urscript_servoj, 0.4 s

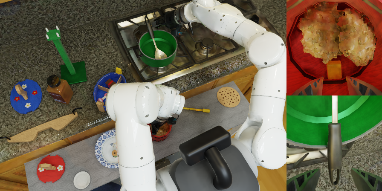R joints 29 -57 -53 -55 -38 -37 -12, 709 -215 176, 62 37 -69, -19 92 33, 39. L joints -39 -104 51 -106 -73 28 -30, 316 -2 -71, 10 15 -98, -79 62 1, 30. Camera 1 194 977, 42 -20 -89, -43 -90 0
servoj([0.5059, -1.0012, -0.9213, -0.9647, -0.6601, -0.6380, -0.2025]) # right
rq_move(137) # right
servoj([-0.6837, -1.8228, 0.8981, -1.8548, -1.2723, 0.4833, -0.5211]) # left
rq_move(163) # left

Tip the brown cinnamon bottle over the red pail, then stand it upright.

servoj([0.5591, -0.9226, -0.9521, -1.0604, -0.7788, -0.5994, -0.2918]) # right
rq_move(133) # right
servoj([-0.7423, -1.8026, 0.8626, -1.8728, -1.2765, 0.4859, -0.5660]) # left
rq_move(162) # left
